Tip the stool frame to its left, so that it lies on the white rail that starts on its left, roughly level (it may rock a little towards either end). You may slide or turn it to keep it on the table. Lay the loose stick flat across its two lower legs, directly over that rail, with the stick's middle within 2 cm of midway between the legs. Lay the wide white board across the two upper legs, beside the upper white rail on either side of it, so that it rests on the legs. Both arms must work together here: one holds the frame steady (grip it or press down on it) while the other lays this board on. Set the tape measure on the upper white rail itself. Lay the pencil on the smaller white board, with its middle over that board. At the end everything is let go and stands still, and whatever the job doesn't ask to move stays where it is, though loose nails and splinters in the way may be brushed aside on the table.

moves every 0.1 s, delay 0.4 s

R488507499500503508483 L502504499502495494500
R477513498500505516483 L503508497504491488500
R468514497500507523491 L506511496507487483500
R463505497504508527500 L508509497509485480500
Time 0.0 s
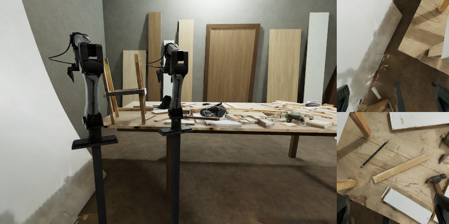C511 R496509569481589541591501540098 L371507513480588543592501540098

R464497498506510530500 L511505499511484480500
R465495498506510531500 L512501499513484480500
R467493500505510532500 L513499499514484480500
R468491500505510532500 L512499499514484479500
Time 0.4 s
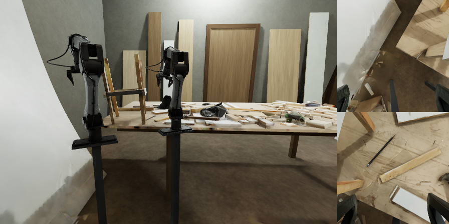C511 R491517568474589537593512535082 L370511512485590542587492548098

R470490501504509532500 L513498501514484479500
R471488501504509532500 L513498502513484479500
R473486502505508533500 L513497502513484479500
R475485501505508533500 L512496502514484479500
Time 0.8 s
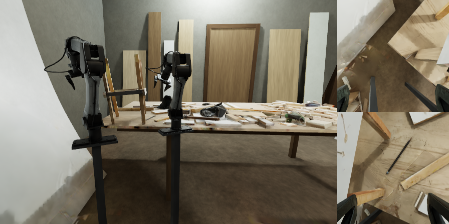C511 R484522566458581541591535523082 L371514510493588546574474562098

R477484502505507533500 L511495502514484479500
R478481503505507532500 L511495503514485479500
R479481505505506532500 L511494503514485479500
R481480505505506532500 L511494503514485478500
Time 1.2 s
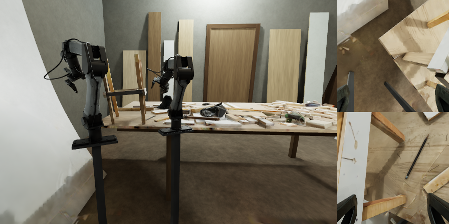C511 R478526564444569546581558511082 L372517509501585553555456570098

R482479505506506533500 L511492503514485478500
R483476505506505532500 L511491503513486479500
R486472505508503525500 L510490504511491484500
R487470506508503525500 L509490503511490484500
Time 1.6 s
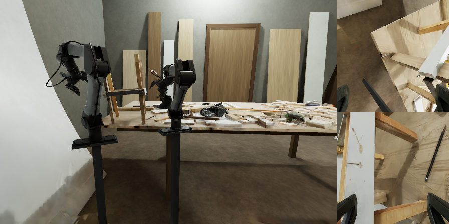C511 R474530564433554552564577501082 L373519509507580560532441574098

R487471505508504526500 L509491503512489482500
R488474503507505529500 L509493501513487480500
R489473504507506530500 L509491501513487479500
R494468506509506524500 L509489502511491484500
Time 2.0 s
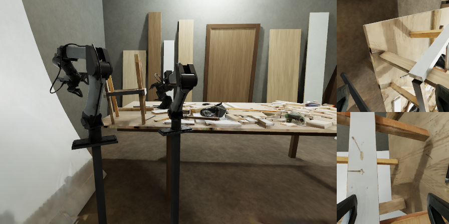C511 R471532565428540556545589494082 L374520509510574566512433573098

R497465506510505516500 L508488504509496490500
R500467506510504510500 L508489504508499494500
R500474504508502506500 L508490502507500496500
R501480502507502504500 L508491501506500497500
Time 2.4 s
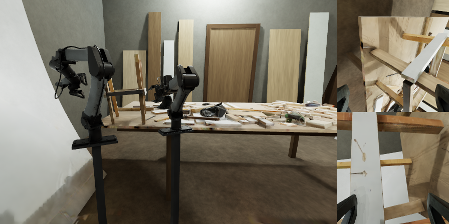C511 R467534565423523560522597490082 L374521508512567573488428568098

R501482502507501503500 L508491501505500498500
R501484501506501503500 L507492501504500499500
R500487500505501502500 L504495501503501499500
R500491500503501501500 L502499501
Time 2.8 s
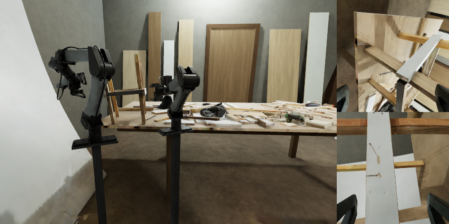C511 R466529567423515562513599493082 L374520509513564576482426565098

R500495500
hold
hold
hold
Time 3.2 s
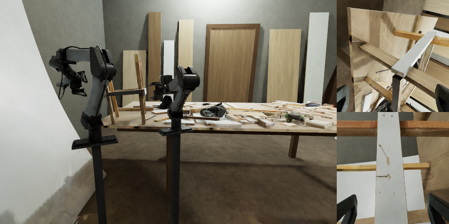C511 R466526567424510564510599497082 L376517509514560579482423562098

hold
R490501511500499501500
R482502520
R479500523502499502500
R481501523
R485494518504502502500
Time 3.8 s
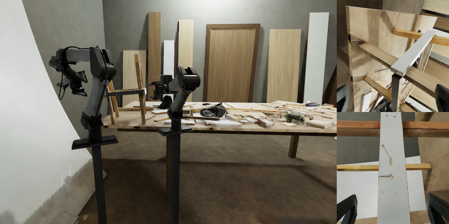C511 R466525567424509564510599498082 L376517509515560579481423561098

R486488517505502503500
R489492514503501502500
R492497512
R493499510
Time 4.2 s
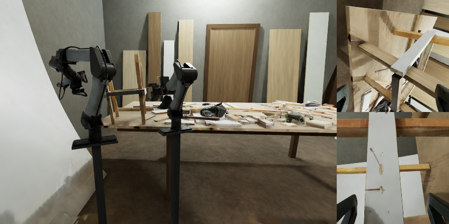C511 R460529573423511563511599495082 L376518509515560579481423561098

R492500509
R491502509
R491503509
R491503509
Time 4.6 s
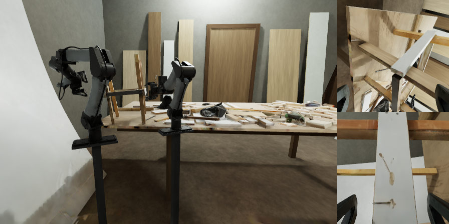C511 R456526576423508563509600499082 L376518509515560579482423561098

R494502508
R496501506
R498502504
R498503503
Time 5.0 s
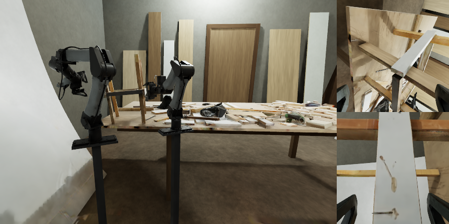C511 R454526578423508563509600499082 L376518509515560579482423561098

R498504503
R498504503
R498503502
R499501501
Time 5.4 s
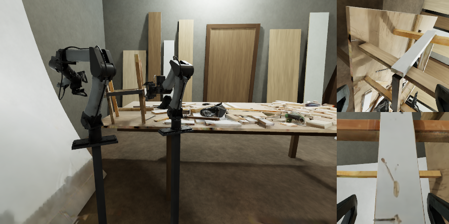C511 R453526579423507564509600499082 L376518509515560579482423561098

hold
hold
hold
hold
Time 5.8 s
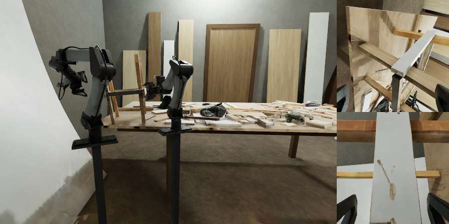C511 R453527580423508564509600498082 L376518509515560579482423561098

R500501500500500500460
R500501500500500500460
R500501500500500500460
R500496499502500501460
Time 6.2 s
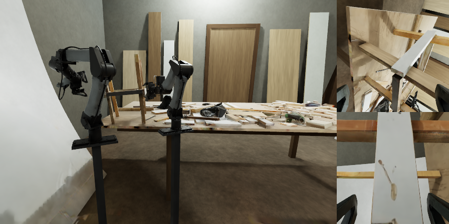C511 R453527580423508564509600499082 L376518509515560579482423562098

R500496499502500501460
R500496499502500501460
R495478499506501501490
R489459499510501501490
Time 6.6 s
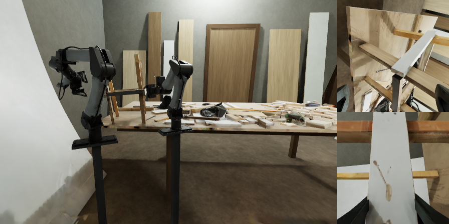C511 R453528580424509564510599497045 L376518509515560579482423562098

R484441499514502501490
R481424498518501501490
R487430497517501503490
R487419497518502503490
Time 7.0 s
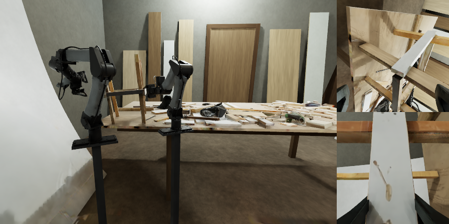C511 R452528580424510565510599497045 L376518509515560579482423562098

R492424496518502505490
R496428497517502507490
R495417498519503507490
R497419499518502508490
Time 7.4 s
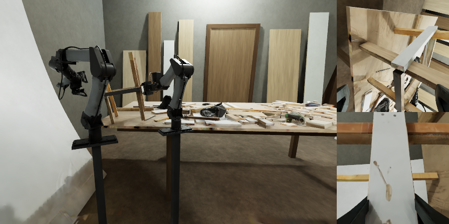C511 R447523581425515565518598499045 L376518509515560579482423562098

R500421499518502509490
R505428501518502512490
R496414502518504508490
R496414502518504508490
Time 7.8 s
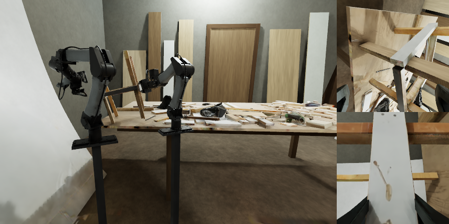C511 R443519580426519565525597500045 L376518509515560579482423562098

R499417503518505510490
R505425504517504514490
R506427505517504516490
R507427505517504516490
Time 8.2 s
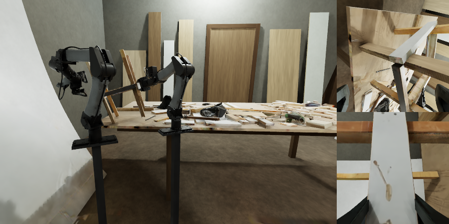C511 R440516579427523564531595502045 L376518509515560579482423562098

R507427505517504516490
R496413505517505511490
R496415505517505511490
R496421505517504514490
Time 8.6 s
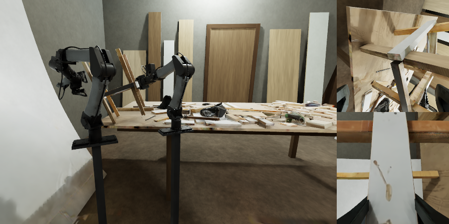C511 R439515579427525564535594502045 L376518509515560579482423562098

R486420504516504512490
R483422503515501515490
R482422501517498516490
R479418501516500514490
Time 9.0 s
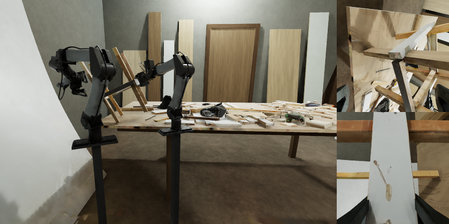C511 R440510580433530567543590503045 L376518509515560579482423562098

R480419500515499516490
R481421500516498518490
R486425499516497523490
R486426499516497525490
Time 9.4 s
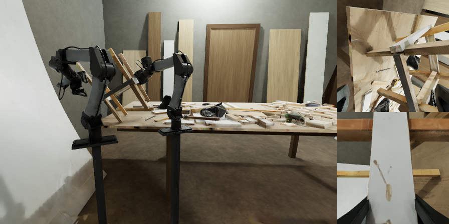C511 R438507581438536570551586501045 L376518509515560579482423562098

R486426499516496525490
R486426499516496525490
R487427500516496525490
R486428500516497525490
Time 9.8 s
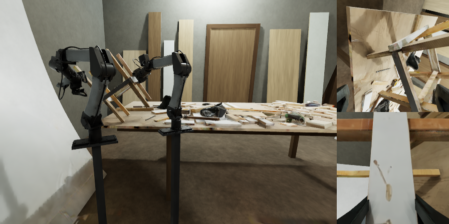C511 R437506581442540571558582500046 L376518509515560579482423562098

R478425501516498518490
R479428502516498518490
R473432505515500511490
R472447509514503504490
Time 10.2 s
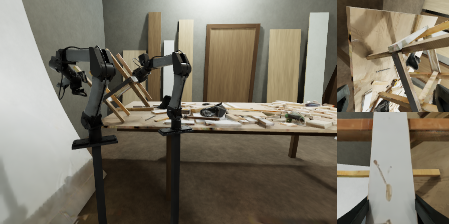C511 R437505581442541571558581500046 L376518509515560579482423562098

R472461513512506496490
R476477515510508490490
R483490517508510486490
R488498518508511483490
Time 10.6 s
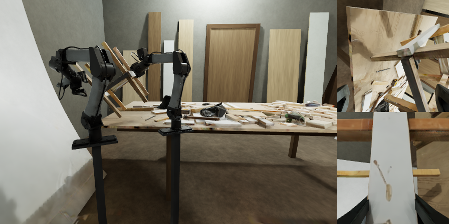C511 R432493577438538569556583505046 L376518509515560579482423562098

R492502518508512483490
R494504517509511482490
R494503516509510483490
R495504516510510483490
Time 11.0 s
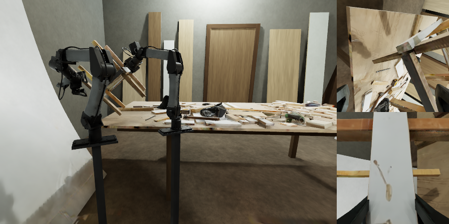C511 R423489576443545569567574507046 L376518509515560579482423562098

R497506515510509482490
R500511515510509481490
R503517515509509478490
R506522516509510476490
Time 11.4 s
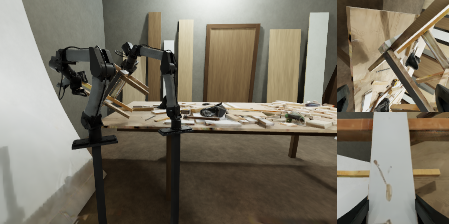C511 R421494575457558570583556504046 L376518509515560579482423562098

R509524516509510475490
R512523516509509476490
R515520516510509477490
R516516516510508477490
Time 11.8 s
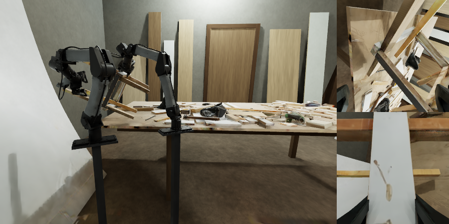C511 R419496574465562570589546504046 L376518509515560579482423562098

R517513517511508478490
R516513517512508478490
R517513517512507478490
R519515517513508473490
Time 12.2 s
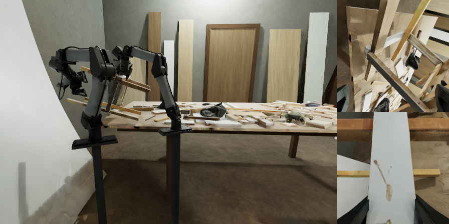C511 R418503574476567570595532502046 L376518509515560579482423562098

R521516518513509467490
R521515518513509469490
R524514517512508471490
R527512516511508474490
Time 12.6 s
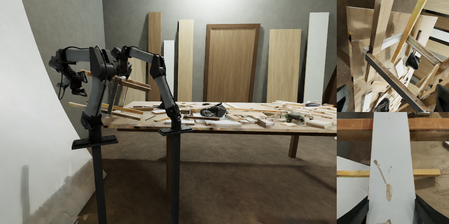C511 R418504574480568571596527501046 L376518509515560579482423562098

R528508515511507476490
R526507515512507477490
R524508516512507478490
R523508516512507478490
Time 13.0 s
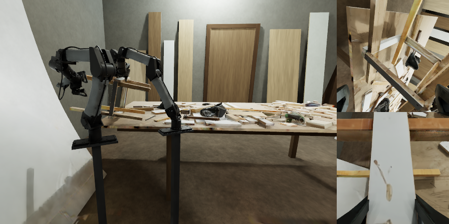C511 R416506574486568572598520500046 L376518509515560579482423562098

R522508515511506479490
R520505513510506482490
R518500511510506486490
R516493510509506491490
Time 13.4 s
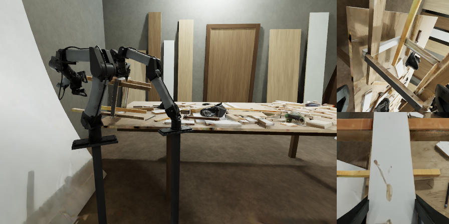C511 R418506574489568573599517500046 L376518509515560579482423562098

R515487509509506494490
R513486508509505496490
R511487507508505497490
R510489506507504498490
